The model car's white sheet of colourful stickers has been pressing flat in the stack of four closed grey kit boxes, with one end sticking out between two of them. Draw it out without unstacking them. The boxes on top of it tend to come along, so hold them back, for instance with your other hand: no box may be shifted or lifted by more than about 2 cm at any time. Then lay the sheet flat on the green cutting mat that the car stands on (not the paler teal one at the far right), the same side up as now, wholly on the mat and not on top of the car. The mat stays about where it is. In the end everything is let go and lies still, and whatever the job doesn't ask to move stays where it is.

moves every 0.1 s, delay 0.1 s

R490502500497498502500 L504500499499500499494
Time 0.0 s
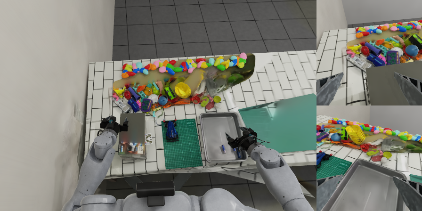C565 R597767340468557576591498541078e618689226 L448769359509559580599502488079e413753238

R480503499494496504500 L509500497498499498494
R468503500493494507493 L514499496497499497486
R463504500492494508494 L518499496496500496488e501501510
R465505500492494507500 L516498497497500497494e495497511
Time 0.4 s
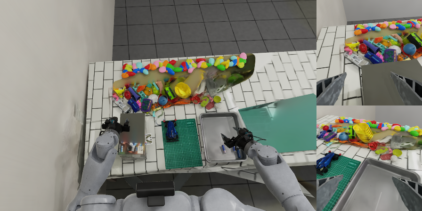C565 R587769340458561567589510545073e619690230 L453770357510563577599497489064e416755240

R464504500492493507495 L514498497497500498488
R462505500491493508495 L517499496496499497489
R466504501492494507500 L517498497497499497494e504503510
R466504501492494507494 L517498497497500496489e500500510
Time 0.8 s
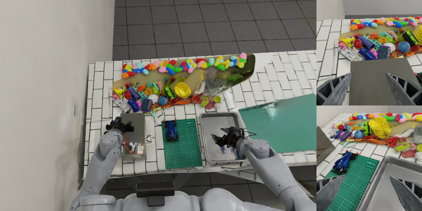C565 R574771339447564556583525550069e621692237 L459770355512566574599493491053e418756243

R464504501491493508495 L515499496496500497489
R466504501492493507500 L515498496497499497493
R466504501492494507495 L517498496497499497489e503501510
R463505500491493507495 L518500496496500497490e499499511
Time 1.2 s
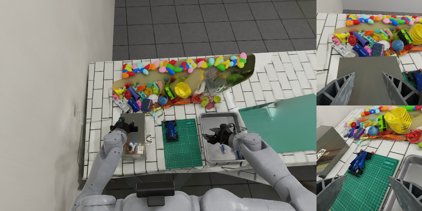C565 R561773340436563543575540553063e621694247 L464770353513570570599488493038e421757246

R465505499492493507500 L515499497497500498494
R465505499492494507494 L515499497497499497490
R464506498490493507495 L517501496496499496490e498498511
R466506498491493507500 L516501496497500497494e490493513
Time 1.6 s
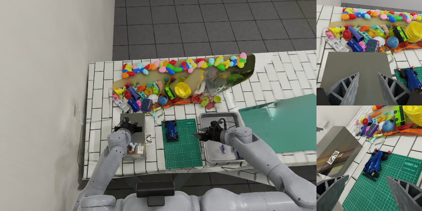C565 R547774339426560530565554553056e620697258 L471770351516573567598482495024e422758250

R466507499492494507495 L512501497497500499491
R463508497491493507495 L515502496496499497492
R465507497491493507500 L515502497497499497500e494495512
R465507497491494507495 L515503496497500497493e488491514
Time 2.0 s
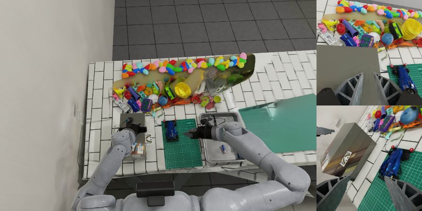C565 R533776340418554516554567551052e617701270 L477771349518575563598478497016e422757254

R464509496490494507495 L512504496496500499493
R465509495491493507500 L513504497496499498500
R465510495491493507500 L515503497497499497500e494494512
R464511495491494507500 L515504496497499497500e489491514
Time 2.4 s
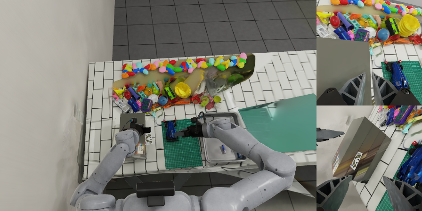C565 R520778339411546503543578546047e611705281 L482772348520578559597475500010e421755258

R464511494492494506500 L511504497497500498500
R477508495495495504500 L507503498
R482506496495496503493 L506502499498500499490
R483507497495497503493 L507503498498500499490e493493510
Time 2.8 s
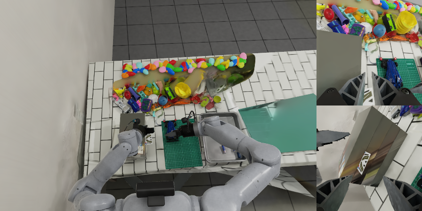C565 R510781338409540494534584541045e604710290 L485774346522580556596473501001e419753261

R481506496496497503500 L508502499e491491510
R485506496496498503500 L503502500499500500500
R488504497497498502500 L504502499
R490504497498498502500 L503501499
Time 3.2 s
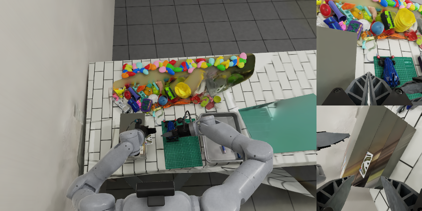C565 R504783337407536490530588538041e600713293 L488774346523580555596472502000e417752264

R492502498498498502500 L503501499499499499500e493493507
R493503498 L502501500e491491508
R493503499498499501500 L500501501
R493502498 L502501500
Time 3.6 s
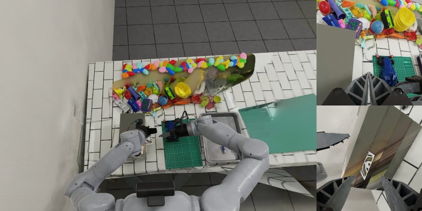C565 R502784336407534487527589536041e598715295 L489775346523581555596471503000e416750266

R494502498498499501500 L502501499
R496502499 Le493492506
R498501500 Le492492506
hold
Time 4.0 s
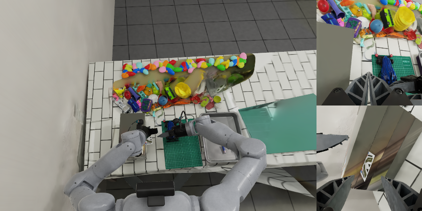C565 R500784336407533486526590535041e597716296 L489775345523581554596471503000e415749266

hold
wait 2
R497501499497501501500 L500503500499499499500
R495502498494501503500 L501505499498498499500
R492504497490502504494 L501510498497496499500
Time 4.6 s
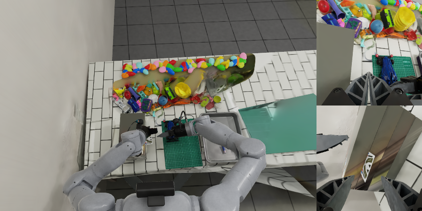C565 R499784336406530485524592531041e595717296 L489776345523581554595470504000e414748267

R489506497487503505494 L502513497496494499500e500498504
R488506496485503506492 L501515496495494499500e499497505
R487507495485503506494 L500513498496495500500
R484507495488503505490 L499512498497495499500
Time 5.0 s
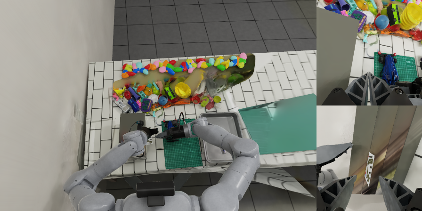C565 R495786335403519485517598511032e591722297 L490781344520584551594469514000e415748268

R480506495490502504493 L499511498497495499500
R479503495495501502491 L496508498498497500500e494495502
R480502495499500500494 L496503499e489491503
R485500497500500500494 L494500500
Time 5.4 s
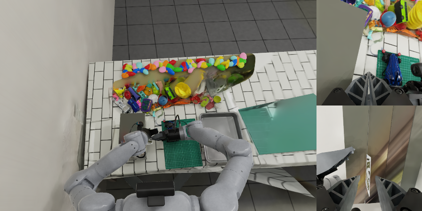C565 R488788334402514486514599502020e587726298 L489784344518585550593469519000e415748268

R488500497 L496499500
R493500498500500500481
R497500499500499501483
R499500500500500500494
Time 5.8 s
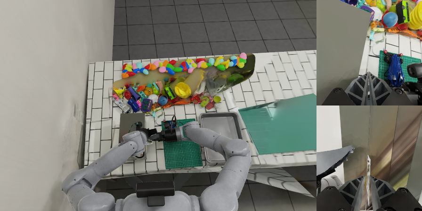C565 R485788333402514486514599502001e586727298 L488784344518585550593469519000e413747268

hold
hold
hold
R507500502
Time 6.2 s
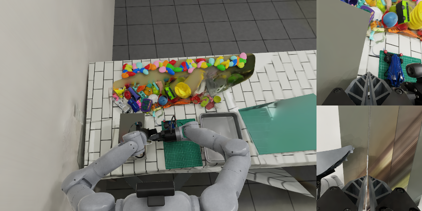C565 R484788333402514486514599502001e586727298 L488784344518585550593469519000e413747269

R512500503
R521501504 Le493492505
R527501505 Le491490507
R519502504
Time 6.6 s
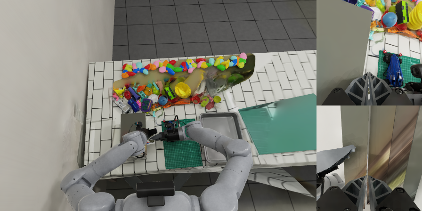C565 R491787334402513485513599502001e588726298 L488783344518585550593469519000e412746269

R517502504
R517500503
R519501505
R512501503 Le492490506
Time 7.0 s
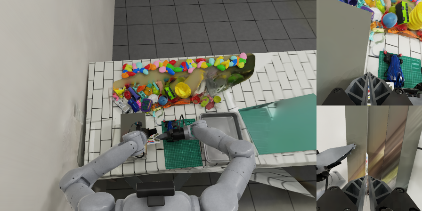C565 R497787335402513486513599502001e590725297 L488783344518585550593469518000e411744271

R510502502 Le492489507
R510501501
R510501502
R508501502
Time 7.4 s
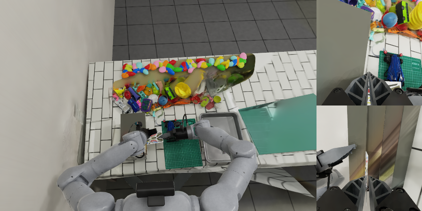C565 R501788336402514486514599502001e591724296 L488783344518585550593469518000e409742272

R507501501
R507501501e499496504 Le493490506
R507501501e499495504 Le493489506
R506501501
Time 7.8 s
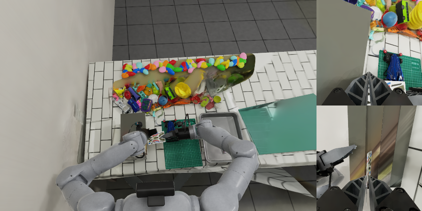C565 R504788336402514486514599502001e591723296 L488783344518585550593469518000e409741273

R502499501
hold
hold
hold
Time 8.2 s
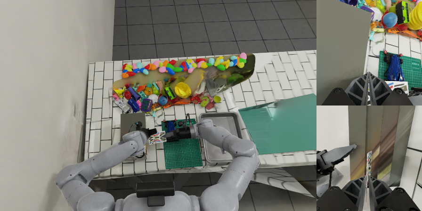C565 R504788336402514486514599502001e591723297 L488783344518585550593469519000e408740273

hold
hold
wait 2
R504501497500503499500 L502493503502499499500
R508502495499507498500 L504486506505498499500
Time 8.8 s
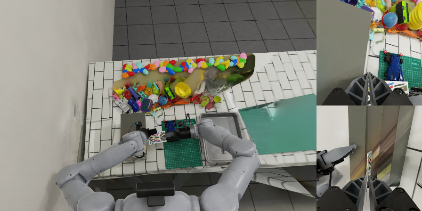C565 R505788336402515487515599502001e594722295 L488783344518584550593469519000e408740274

R514502492499513497500 L506475512509498500500
R518503489498517496500 L508469517511498500500
R514501490498511497500 L507478512507499499500
R515501491498511497500 L505484517508501500527e500492510
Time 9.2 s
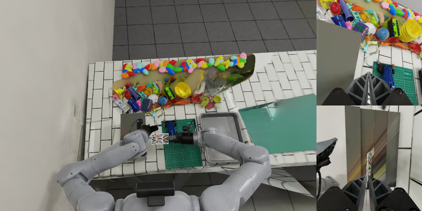C565 R510789332402520504520598496001e603719287 L490774349517578560592466518000e409739277

R516502492499516496500 L503483527511501501527e500491512
R514502491499511497500 L500488521508501502519
R515503491498511497500 L501490522508501502529
R518505493498515495500 L502487529511502502527
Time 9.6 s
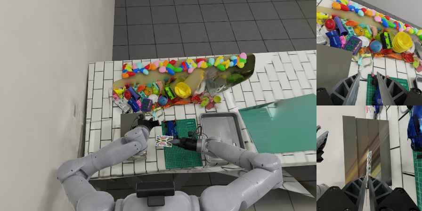C565 R515790331405524522523597492001e610715279 L491768358517569570593465512037e410737280

R514504491498511497500 L501491521508502502515
R515505492498511497500 L501491521508502502528
R519507495498515495500 L502488529511502502526
R516506493498511496500 L501491522507501501515
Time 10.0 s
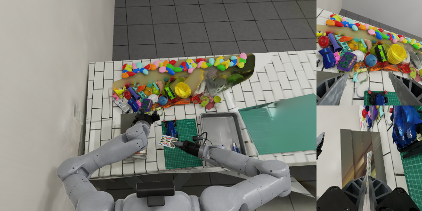C565 R521792329413530539527595485001e614712272 L492763369518559579594466504075e411736281

R517507493498512497500 L501498507
R522509496498516496500
R526512492497518494500
R526512492497518494500
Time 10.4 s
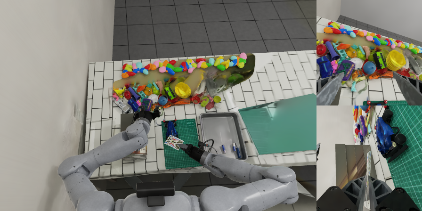C565 R530795328425536556529593478001e616710267 L492762371518557580594466503077e411736282

R523516488495516494500
R522521484493515492500
R517523483491511492500
R511521483491507493500
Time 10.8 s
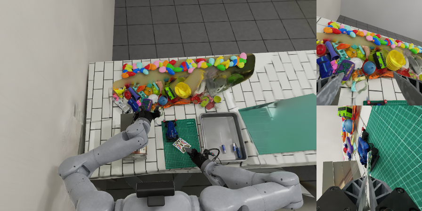C565 R538803323443549566532587463001e618709263 L492762371518557580594466503077e411736282

R506513490495504496500
R504511492496502497500
R504513493495502496500
R503513494495501496500
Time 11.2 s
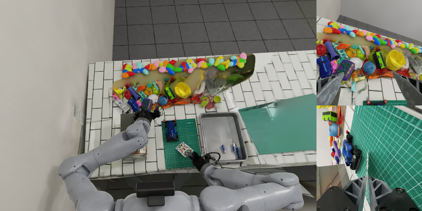C565 R542809319449557565536582455001e618709263 L492763371518557580594466503077e411736283

R501507496497500498500
R501506497498500499500
R502507497498501499500
R501507497498501498500
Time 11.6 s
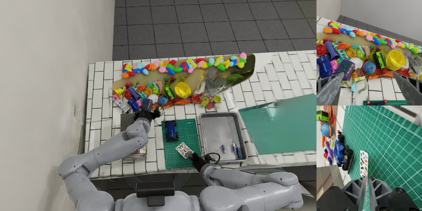C565 R542811318451560563537580452001e617710263 L492763371518557580594466503077e411736283

R501507497
R500506497498500499500
R501506496497500499500
R501506497498500499500
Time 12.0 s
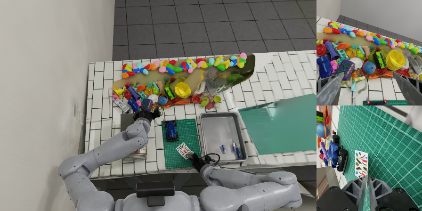C565 R543814317453563561539578450001e617711264 L492763371518557580594466503077e411736283

R500503499
R500503499
R500502499
R501502498
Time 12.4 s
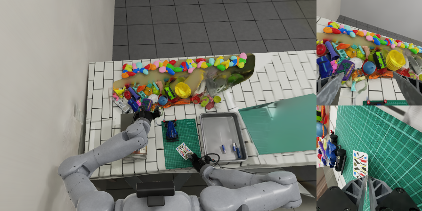C565 R543814317453563561539577450001e617711264 L492763371518557580594466503077e411736283

R501502498
R501502498
R501501499
R500501499
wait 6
R500499501500500500514
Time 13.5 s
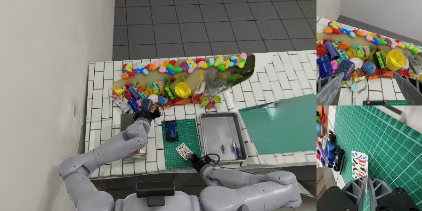C565 R543815317453564561539577449001e617711264 L492763371518557580594466503077e411736283

R500499500500500500513
R500499501500500500509
hold
hold
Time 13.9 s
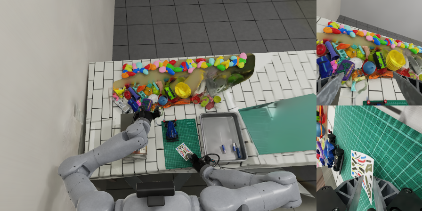C565 R543815316453564561539577449013e617711264 L492763371518557580594466503077e411736283

hold
R504499495
R508498490
R516496481500500500505
R521494475500500500505
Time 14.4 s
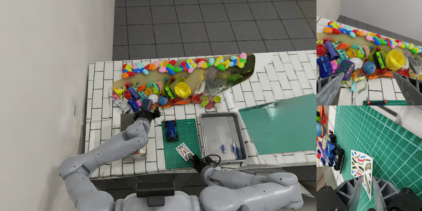C565 R545813313452563561539577450014e618707260 L492763371518557580594466503077e411736283

R521479478499501499532
R518463484499501499530
R515452491500501499540
R517450495501501499535
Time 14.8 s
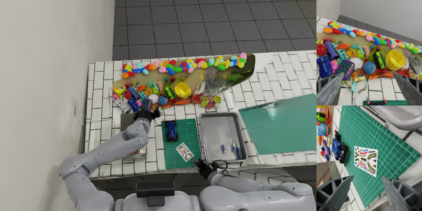C565 R551801305452565559540576449055e621697251 L492763371518557580594466503077e411736283

R511468499501502499523
R509489502501502499507
R502499501
hold
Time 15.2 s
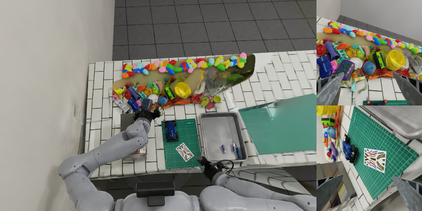C565 R553793304453564560539577449078e621688242 L492763371518557580594466503077e411736283

hold
hold
hold
hold
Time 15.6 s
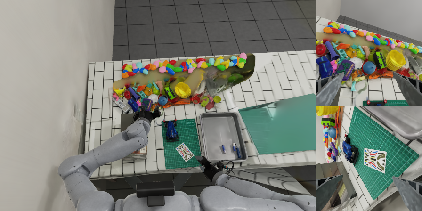C565 R553794304453564560539577449078e621688242 L492763371518557580594466503077e411736283

hold
hold
hold
hold
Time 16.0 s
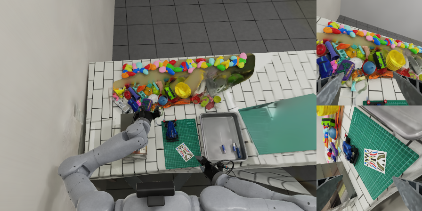C565 R553793305453564561539577449078e621688242 L492763371518557580594466503077e411736283

hold
hold
hold
hold
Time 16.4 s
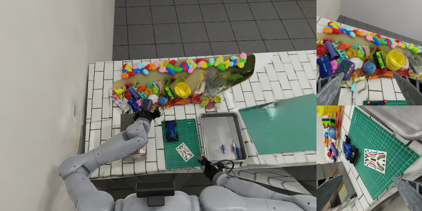C565 R553793305453564561539577449078e621688242 L492763371518557580594466503077e411736283

done
